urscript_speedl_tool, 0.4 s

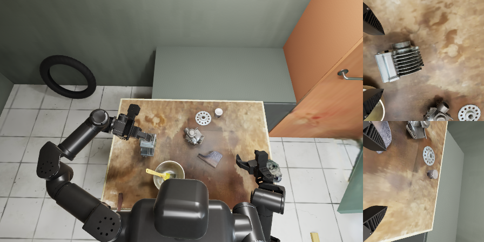R 351 1096 337, -19 58 79, 97 0 23, 94. L -207 1070 406, 25 97 9, 93 -21 -28, 94. Camera 1242, 1 90 43, 100 -1 0

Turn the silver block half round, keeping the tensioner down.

speedl(in_tool([0.000, 0.000, 0.000, 0.00, 0.00, 0.00]), a=5) # right
rq_move(0) # right
speedl(in_tool([0.010, 0.029, 0.023, 0.26, -0.15, -0.21]), a=5) # left
rq_move(0) # left
